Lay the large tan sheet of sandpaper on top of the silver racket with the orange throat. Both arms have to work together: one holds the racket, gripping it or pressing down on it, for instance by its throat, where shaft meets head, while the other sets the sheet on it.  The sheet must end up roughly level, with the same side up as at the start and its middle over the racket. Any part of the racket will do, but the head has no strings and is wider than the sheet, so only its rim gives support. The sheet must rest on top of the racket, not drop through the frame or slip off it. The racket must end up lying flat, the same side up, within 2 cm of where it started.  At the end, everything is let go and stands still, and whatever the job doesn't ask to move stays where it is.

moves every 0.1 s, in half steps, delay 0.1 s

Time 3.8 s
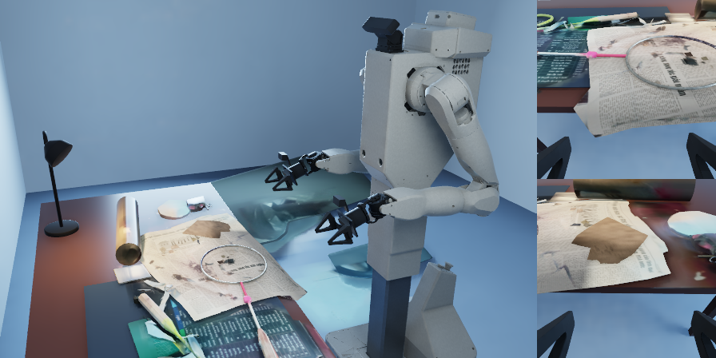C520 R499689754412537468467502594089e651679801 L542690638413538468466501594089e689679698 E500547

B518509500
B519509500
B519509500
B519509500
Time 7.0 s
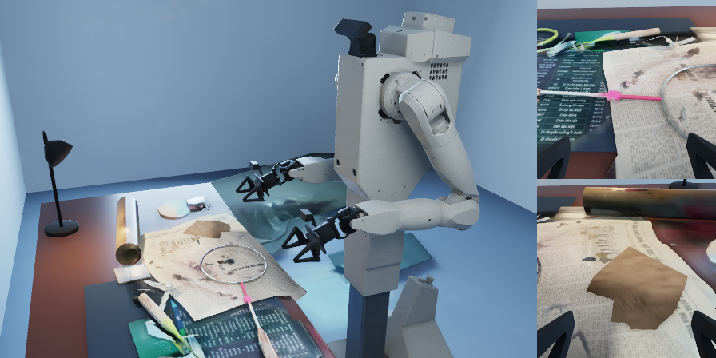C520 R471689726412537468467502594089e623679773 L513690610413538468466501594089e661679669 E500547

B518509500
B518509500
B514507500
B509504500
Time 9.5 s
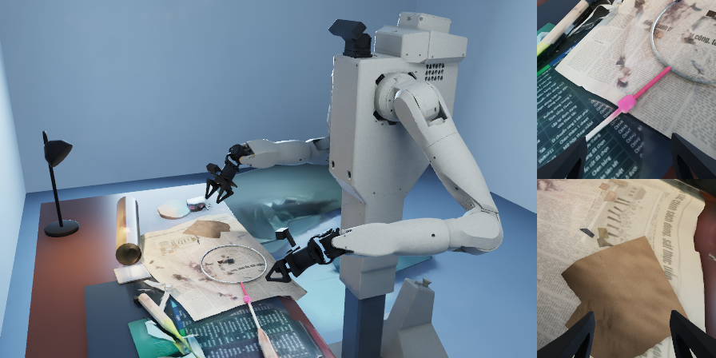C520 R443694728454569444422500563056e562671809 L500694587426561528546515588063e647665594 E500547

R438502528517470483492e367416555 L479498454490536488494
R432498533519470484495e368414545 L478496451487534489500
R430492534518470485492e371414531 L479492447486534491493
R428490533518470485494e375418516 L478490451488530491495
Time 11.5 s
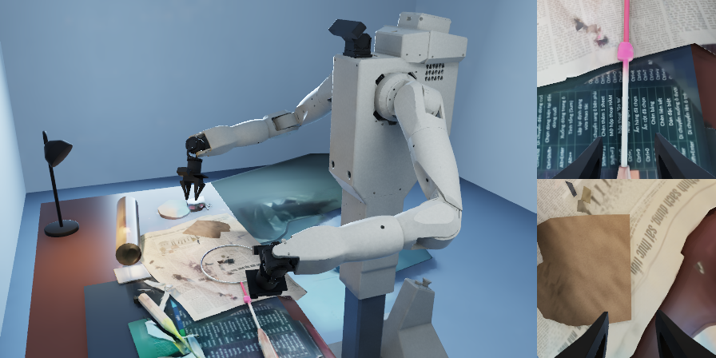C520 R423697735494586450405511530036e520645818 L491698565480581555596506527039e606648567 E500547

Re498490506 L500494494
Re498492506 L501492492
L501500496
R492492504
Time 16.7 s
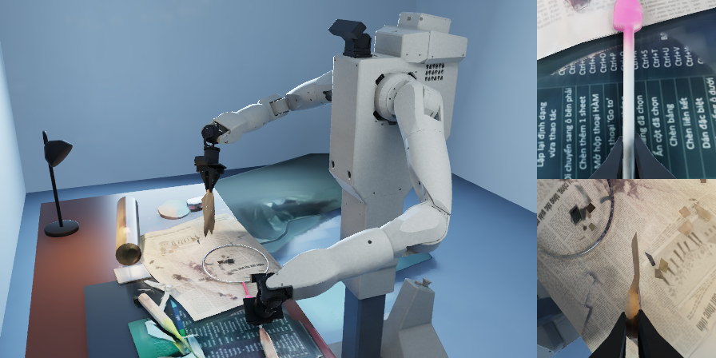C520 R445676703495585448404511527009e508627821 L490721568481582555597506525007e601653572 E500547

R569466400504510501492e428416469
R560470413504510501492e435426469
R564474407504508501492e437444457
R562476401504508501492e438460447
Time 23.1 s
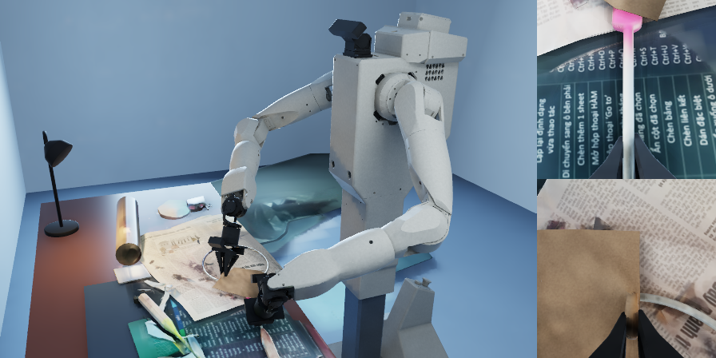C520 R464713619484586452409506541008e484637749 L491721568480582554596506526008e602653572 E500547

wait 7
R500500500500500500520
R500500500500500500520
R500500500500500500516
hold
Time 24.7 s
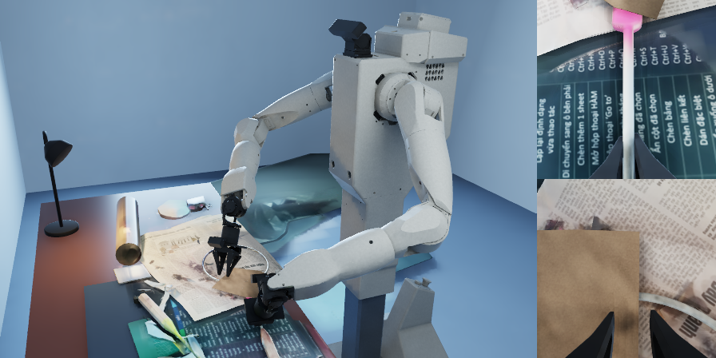C520 R463714619485586452409506541028e484637749 L491721568480582554596506526011e602653572 E500547

R505448515500500500508 L500488500500500500525
R502436522499502502506 L500476500500500500506
R504434536499502502507 L501466498
R509436544 L501460492
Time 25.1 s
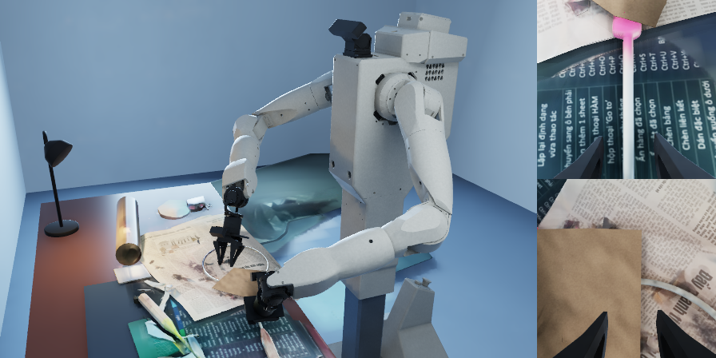C520 R465704622485586452409506541038e483634754 L491719569481581555597506525038e602652572 E500547

R511434549500500500505 L506442485
R510432548 L506428483
R502456529e484460530 L504436484
R496482509e484464509 L503458486
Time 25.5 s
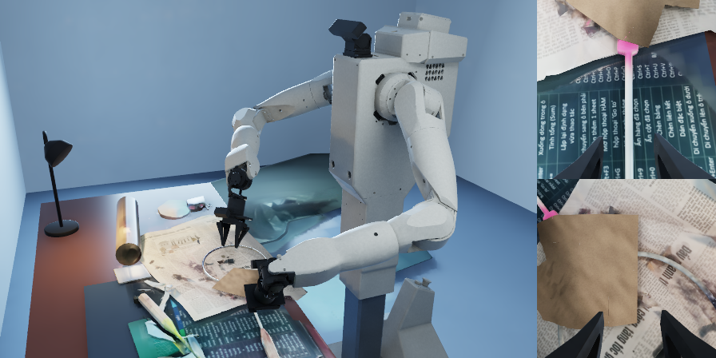C520 R468693631485587452409507541043e481630764 L491708567481581555597506525038e604649569 E500547

R494492500 L502474494
R498490493 L503480499
R501496496 L501482498
R501498496 L501484496e506480485
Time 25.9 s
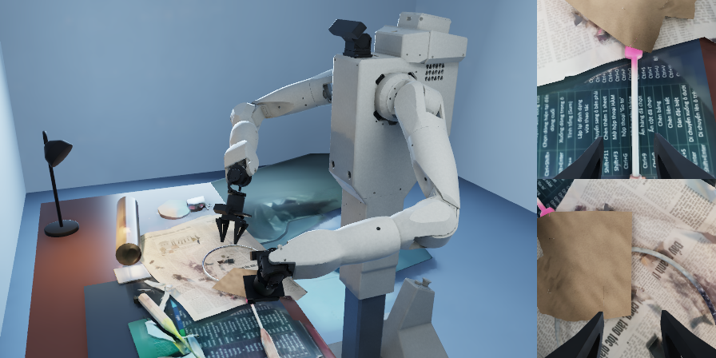C520 R467692633484587453409506541043e479626765 L491702566480582554596507525038e605647567 E500547

R501498496 L501484496e506478483
Re494488498 L504482491
Re494486498 L497476490
R497496501 L498486495
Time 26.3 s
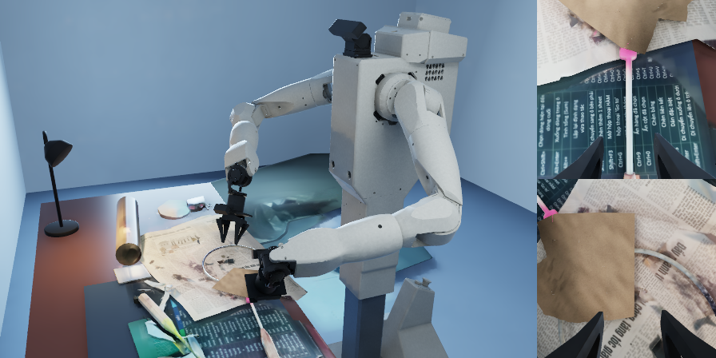C520 R468692632485587453409506541043e479625765 L492700566481582555597505525038e606644565 E500547

hold
hold
hold
hold
hold
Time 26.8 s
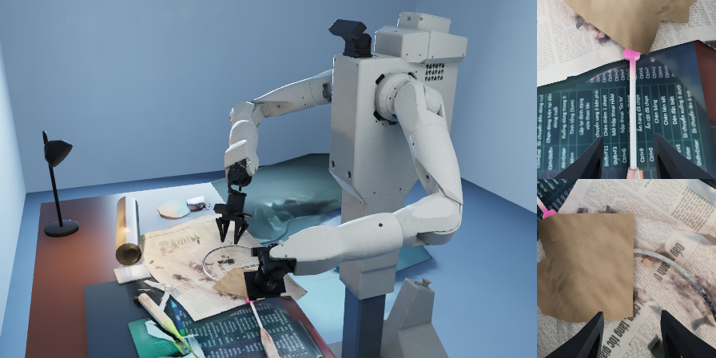C520 R467691632484587453409506541043e479625765 L491699565480582554596506526038e606644564 E500547

hold
hold
hold
hold
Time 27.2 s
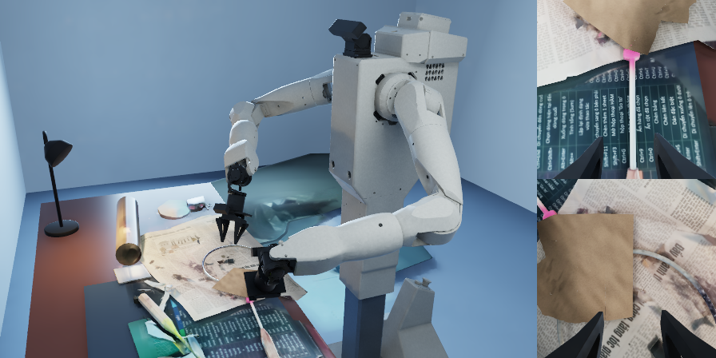C520 R467691632484587453409506541043e479624765 L491699565480582554596506526038e606644564 E500547

hold
hold
hold
hold
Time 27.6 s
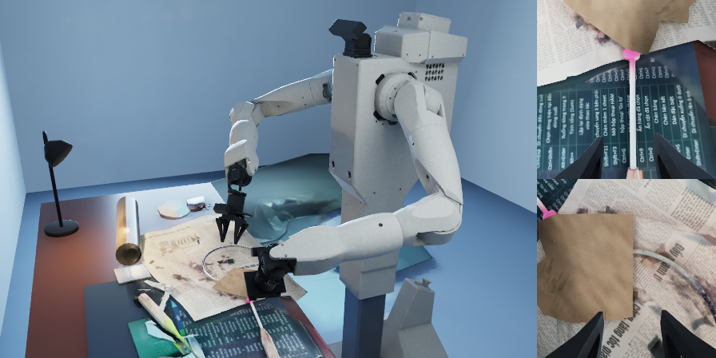C520 R467691632484587453409506541043e479624765 L491699565480582554596506526038e606644564 E500547

hold
hold
hold
hold
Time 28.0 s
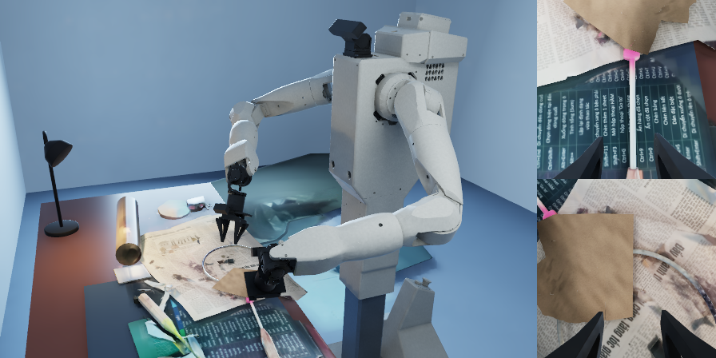C520 R467691632484587453409506541043e479624765 L491699565480582554596506526038e606644564 E500547

done
